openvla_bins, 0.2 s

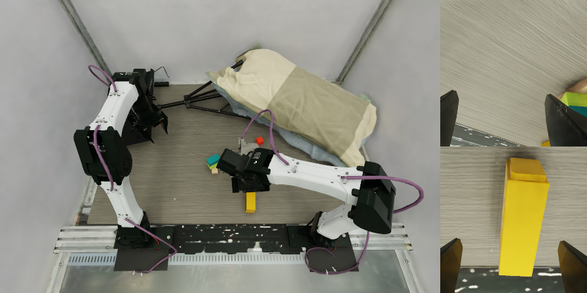R 98 143 779, 4 17 98, 100 -7 -3, 69. L -237 -43 848, 3 50 87, 77 -57 30, 62. Camera 854, -3 -49 -87

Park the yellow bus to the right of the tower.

131 133 131 129 131 131 200 128 128 128 128 128 128 182
